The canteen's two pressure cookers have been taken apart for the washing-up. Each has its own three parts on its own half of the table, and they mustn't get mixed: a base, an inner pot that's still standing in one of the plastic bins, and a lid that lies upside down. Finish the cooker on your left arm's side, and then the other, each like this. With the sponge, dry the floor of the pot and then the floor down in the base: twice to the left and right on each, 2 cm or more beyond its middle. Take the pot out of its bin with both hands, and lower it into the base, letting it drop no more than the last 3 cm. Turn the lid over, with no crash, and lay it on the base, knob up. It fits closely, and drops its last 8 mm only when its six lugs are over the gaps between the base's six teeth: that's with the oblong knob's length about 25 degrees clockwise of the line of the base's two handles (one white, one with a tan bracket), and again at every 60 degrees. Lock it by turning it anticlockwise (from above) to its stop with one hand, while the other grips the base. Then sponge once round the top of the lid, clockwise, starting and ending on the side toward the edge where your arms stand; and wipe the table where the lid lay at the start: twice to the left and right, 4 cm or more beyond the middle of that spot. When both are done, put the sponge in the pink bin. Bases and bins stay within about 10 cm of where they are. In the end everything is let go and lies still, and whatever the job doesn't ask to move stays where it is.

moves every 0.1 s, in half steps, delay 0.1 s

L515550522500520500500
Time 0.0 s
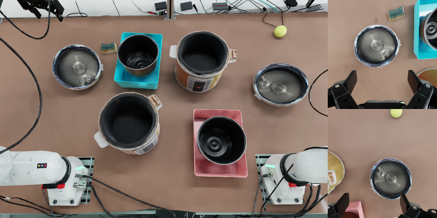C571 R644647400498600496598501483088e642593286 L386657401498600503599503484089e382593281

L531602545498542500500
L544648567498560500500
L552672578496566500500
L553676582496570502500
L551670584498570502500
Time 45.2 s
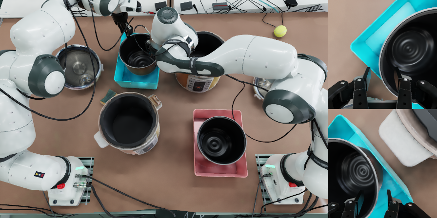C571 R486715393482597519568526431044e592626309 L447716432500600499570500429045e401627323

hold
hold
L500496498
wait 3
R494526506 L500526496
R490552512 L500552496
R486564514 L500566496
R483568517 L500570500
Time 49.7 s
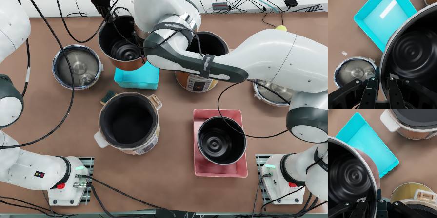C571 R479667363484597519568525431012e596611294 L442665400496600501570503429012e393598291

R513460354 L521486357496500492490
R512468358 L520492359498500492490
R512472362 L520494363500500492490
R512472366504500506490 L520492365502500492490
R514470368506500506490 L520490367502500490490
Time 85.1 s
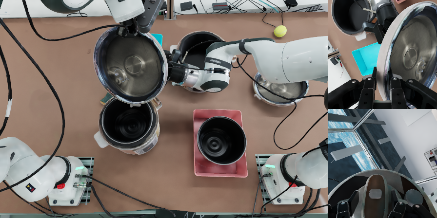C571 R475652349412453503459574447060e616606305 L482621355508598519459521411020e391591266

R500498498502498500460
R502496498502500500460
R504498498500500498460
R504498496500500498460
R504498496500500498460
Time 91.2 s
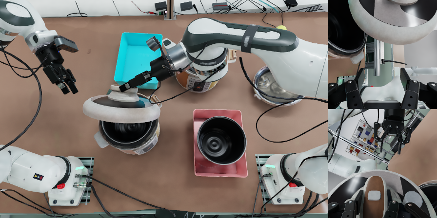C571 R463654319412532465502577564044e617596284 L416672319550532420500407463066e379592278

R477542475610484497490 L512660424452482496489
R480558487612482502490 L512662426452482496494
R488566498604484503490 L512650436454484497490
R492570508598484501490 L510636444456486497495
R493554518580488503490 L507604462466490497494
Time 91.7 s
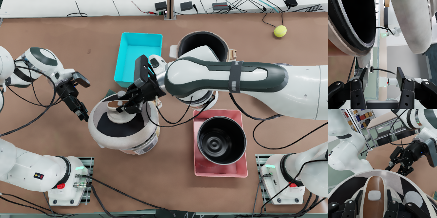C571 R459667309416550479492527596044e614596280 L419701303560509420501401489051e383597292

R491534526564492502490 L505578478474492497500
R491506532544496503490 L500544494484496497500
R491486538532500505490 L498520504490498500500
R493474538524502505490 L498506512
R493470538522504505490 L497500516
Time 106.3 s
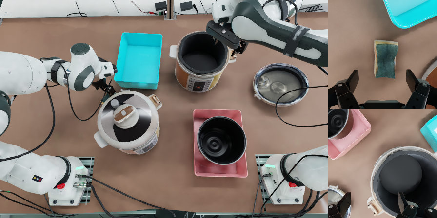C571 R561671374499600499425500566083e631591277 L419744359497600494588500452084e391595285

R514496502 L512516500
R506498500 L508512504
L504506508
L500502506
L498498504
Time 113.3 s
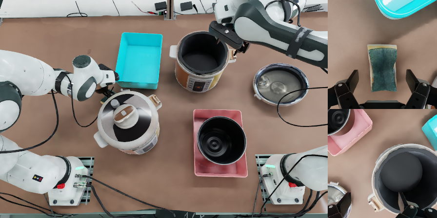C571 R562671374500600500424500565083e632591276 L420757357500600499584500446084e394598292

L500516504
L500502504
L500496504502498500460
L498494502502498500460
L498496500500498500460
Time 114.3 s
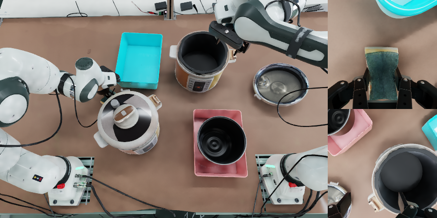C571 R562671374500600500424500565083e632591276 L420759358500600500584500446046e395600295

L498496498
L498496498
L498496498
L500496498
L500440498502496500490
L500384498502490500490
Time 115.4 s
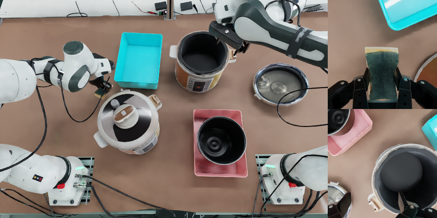C571 R562671374500600500424500565083e632591276 L419726359499600501590501456046e386591270

L502308488504484500490
L504312492504484500490
L506314496502484500490
L514316486502482498490
L525320475502482498490
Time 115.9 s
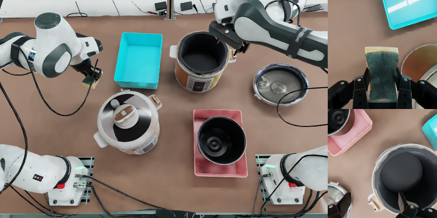C571 R562671374500600500424500565083e632591276 L419691357499600504594503467046e378590247

L550350438502480498490
L573378402502480498490
L596424369502482496490
L609458347502484494490
L613484337502486494490
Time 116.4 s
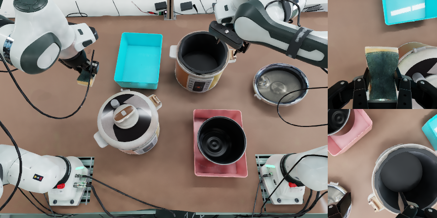C571 R562671374500600500424500565083e632591276 L429668342496600507598505481046e375594232

L609498331502486492490
L605502331500486492490
L603502331500486492490
L601502331500486492490
L603502333500486492490
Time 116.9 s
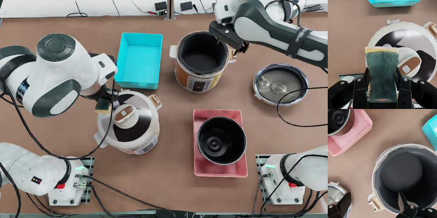C571 R562671374500600500424500565083e632591276 L449669312495599509600505493046e371600219

L597528341500486492490
L591556351500486492490
L566588390500490494490
L544610427500492492490
L527596461498496492490
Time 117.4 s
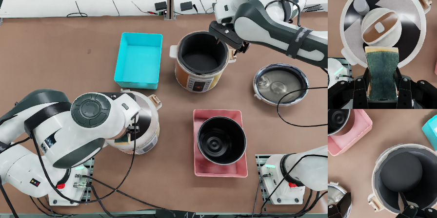C571 R562671374500600500424500565083e632591276 L463680289494599512600506503046e369604212

L519576475496498490490
L519540479494500490490
L521516479494502490490
L523502479494504490490
L525496479494504490490
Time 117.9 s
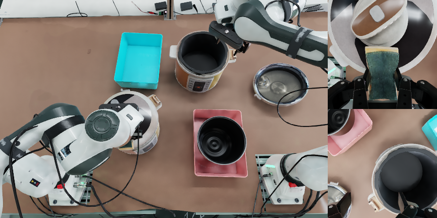C571 R562671374500600500424500565083e632591276 L463690288493599512600506506046e370605211

L525496479494504490490
L525496479494504492490
L519496483496504494490
L512498488496504496490
L508498494
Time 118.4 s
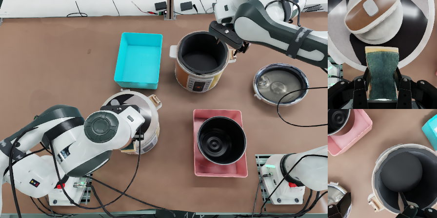C571 R562671374500600500424500565083e632591276 L465690285497599511600503505046e369605211

L504498498
hold
hold
hold
hold
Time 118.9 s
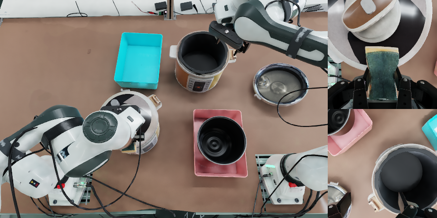C571 R562671374500600500424500565083e632591276 L466689285498599510600502505046e369605211

hold
hold
L500520500
L500540500
L500550500
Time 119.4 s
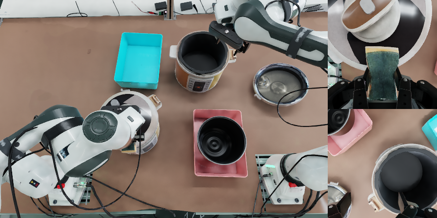C571 R562671374500600500424500565083e632591276 L466690285498600510600502504045e369605212

L500556500
L462540495502500498490
L426522490502502492490
L396512499502502488490
L368508510504502486490
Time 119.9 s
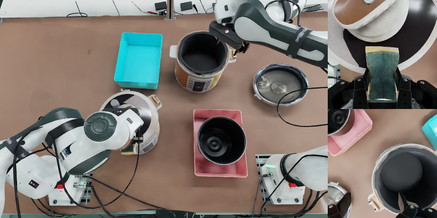C571 R562671374500600500424500565083e632591276 L462696284500600507600499502045e365606211

L357508533504504488490
L358510554504506488490
L375512578502510492490
L389512597500512496490
L404510615500518500490
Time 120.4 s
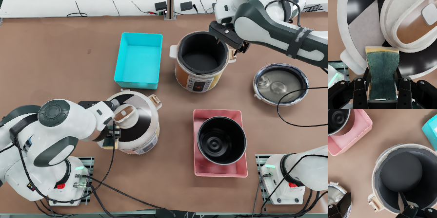C571 R562671374500600500424500565083e632591276 L444696292512599503599489495045e353614207

L416508629498524504490
L434512640500536506490e586418563
L454514639496546506490e593396599
L480512637496560510490
L496512638496568512490
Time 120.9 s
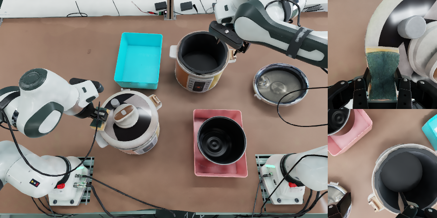C571 R562671374500600500424500565083e632591276 L432696313515599499594486470045e360606215

L520512631496576512490
L536512623498582512490
L553510610498584512490
L567508596500586510490
L579508581502588508490
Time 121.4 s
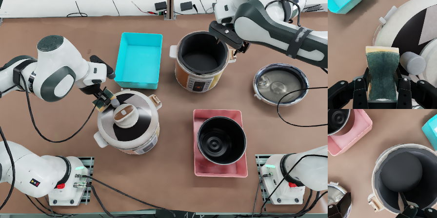C571 R562671374500600500424500565083e632591276 L438697332510599492567487427045e371593239

L588508567502588506490
L601506547502588508490
L609506533502588508490
L618504508502582510490
L622502488502576510490
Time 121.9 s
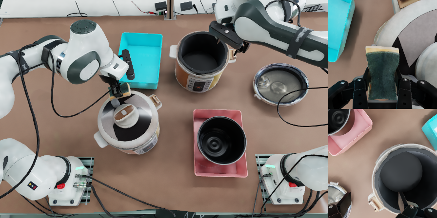C571 R562671374500600500424500565083e632591276 L455697340504599490518489402045e381590257

L621502466502566512490
L618502450502558514490
L610504437504546514490
L604506431506538514490
L593508421508528514490
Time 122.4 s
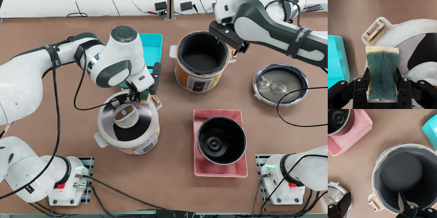C571 R562671374500600500424500565083e632591276 L476696331496600492482492402045e390590263

L581510413510520512490
L559508398512512510490
L538506387512508510490
L508506380514504506490
L482504375516502505490
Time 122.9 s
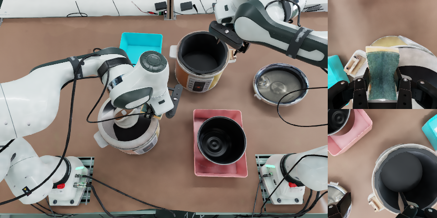C571 R562671374500600500424500565083e632591276 L489697313492600498471495404045e392590261

L448504378516500503490
L424502382518500499490
L399500395518498495490
L383498404518496493490
L366496426514494488490
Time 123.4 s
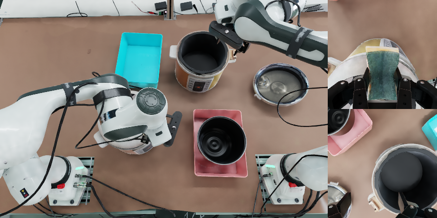C571 R562671374500600500424500565083e632591276 L483697293492600504468502405045e380591250

L356496447514494486490
L351500475511494484490
L348506495509496482490
L366474498507498484490
L384444492506498488490
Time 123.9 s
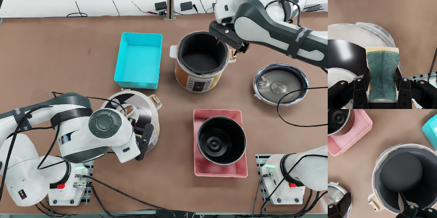C571 R562671374500600500424500565083e632591276 L461696287498600508470507405045e357596236

L418446487506498492490
L452456488506500494490
L474478493504500496490e463534465
L484492495e483520475
L486498498
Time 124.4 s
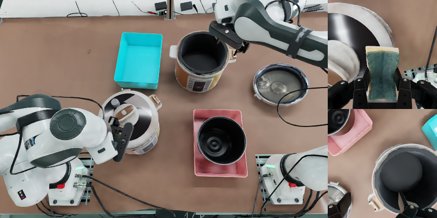C571 R562671374500600500424500565083e632591276 L452689286502600509470509405045e343605229

L488496500
L488496502
L490494502
L492494504
L494496504
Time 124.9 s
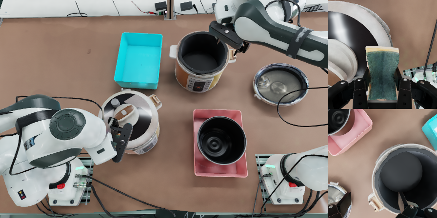C571 R562671374500600500424500565083e632591276 L451689286501600509470509405045e342605228

L496498502
hold
hold
hold
hold
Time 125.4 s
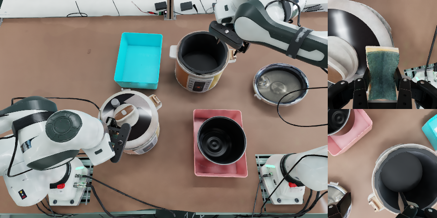C571 R562671374500600500424500565083e632591276 L450689286502599510471510405045e342607225

hold
L502446500498480498490
L502392502498462496490
L489354524496434494490
L479336543496416492490
L453396583496410492490
L432458614494408494490
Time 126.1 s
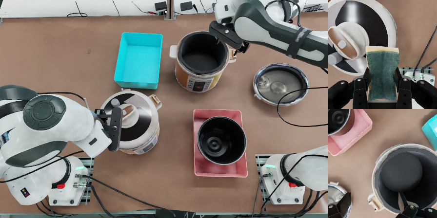C571 R562671374500600500424500565083e632591276 L447668290502600509506509401045e345608220

L420524632494416496490
L412562639494422498490
L411582643496428498490
L415590645498430500490
L417592647496430500490
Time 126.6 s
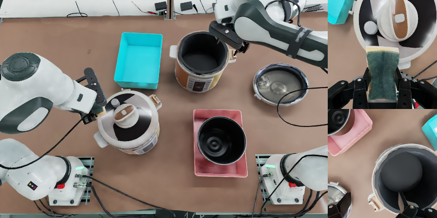C571 R562671374500600500424500565083e632591276 L430675313503600507552504415045e355607215

L419592648496430502490
L419594652494432504490
L417596651494432504490
L417598653492432504490
L415598653492432504490
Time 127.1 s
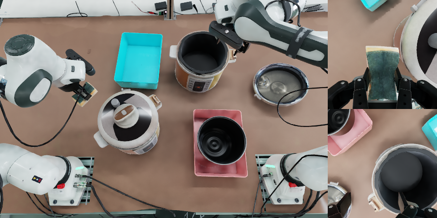C571 R562671374500600500424500565083e632591276 L414691337504600506583500444045e368598224

L415596655492432504490
L415594659492432506490
L413596661492432506490
L413600663492434506490
L411604663490434506490
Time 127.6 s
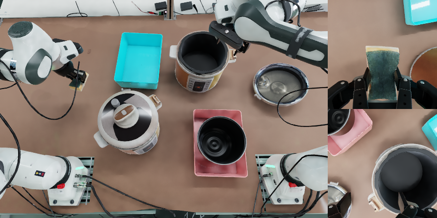C571 R562671374500600500424500565083e632591276 L398705361504600505599497483045e378591250

L411608663490434506490
L413618659490434506490
L415626655492434506490
L430650636492436506490
L442668618492438504490
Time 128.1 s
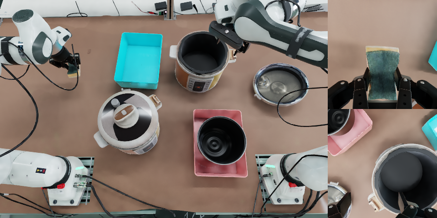C571 R562671374500600500424500565083e632591276 L382721386502600503597497524045e381594281

L463690587494446504490
L476704563494452504490
L487670542496468504490
L493630528496480504490e503568596
L495584522498490504490e500548564
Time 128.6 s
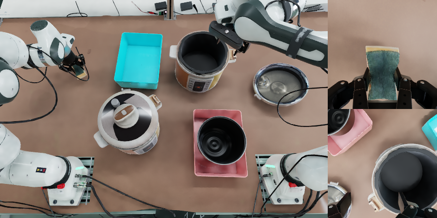C571 R562671374500600500424500565083e632591276 L377750395502600500588498548045e382604304

L499556518500492504490
L500544514500496504490
L500546510
L502550508
L500556508
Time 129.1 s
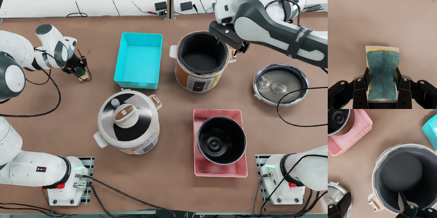C571 R562671374500600500424500565083e632591276 L377753396502600501587498549045e382608309

L500552508
L500548508
L500542508
L502538510
L502536508
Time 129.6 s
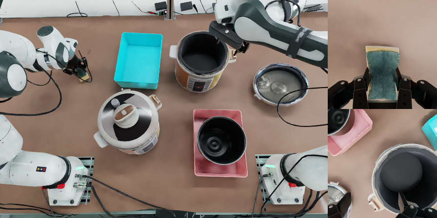C571 R562671374500600500424500565083e632591276 L376755396502600500587498549045e382609311

L502536508
L500534506
L498526506
L496514504
L496504504
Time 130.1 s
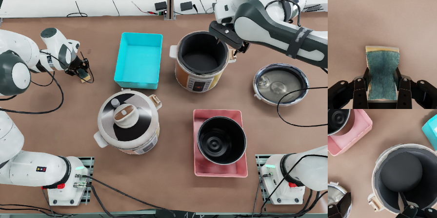C571 R562671374500600500424500565083e632591276 L377760397501600500586499551045e383611313

L498502502
L498502500
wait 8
L524508497
L552514498
L586512499
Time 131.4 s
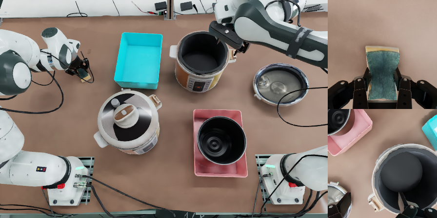C571 R562671374500600500424500565083e632591276 L377760398500600500586500550045e384612314

L616512498
L620514494
L608516489
L544516485
L482514487
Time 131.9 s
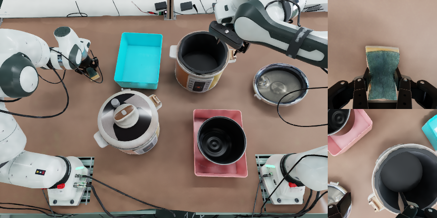C571 R562671374500600500424500565083e632591276 L392759399499600501587500550045e387612314

L414514487
L364510488
L328512487
L311516480
L343518475
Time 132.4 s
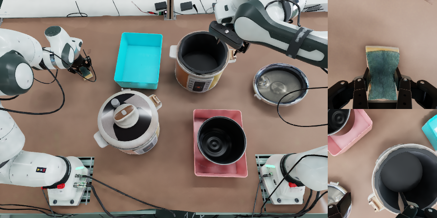C571 R562671374500600500424500565083e632591276 L372759400499600502586500551045e382612314

L385518476
L473518481
L538516485
L604514489
L654510489
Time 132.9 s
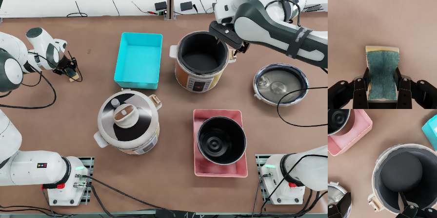C571 R562671374500600500424500565083e632591276 L361759399499600501586500551045e378612314

L688512488
L705514480
L671516475
L631516474494498498490
L549516474494498498490
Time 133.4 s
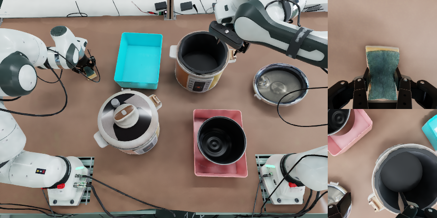C571 R562671374500600500424500565083e632591276 L390759400499600502587500550045e386612314

L483514475494498498490
L413514477494498498490
L363512478
L327512477
L311516472494502498490
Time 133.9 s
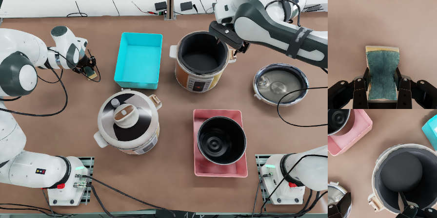C571 R562671374500600500424500565083e632591276 L380759401499600502586500551045e384612314

L343518469494502496490
L385518470494502496490
L473518475494502496490
L541516481494502496490
L609514483496502496490
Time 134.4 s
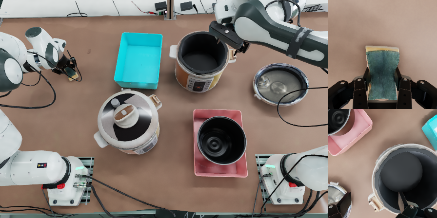C571 R562671374500600500424500565083e632591276 L359759399499600502586500551045e377612314

L659510485496502496490
L691510484
L707514477494502496490
L673516471494500496490
L633516470494500496490
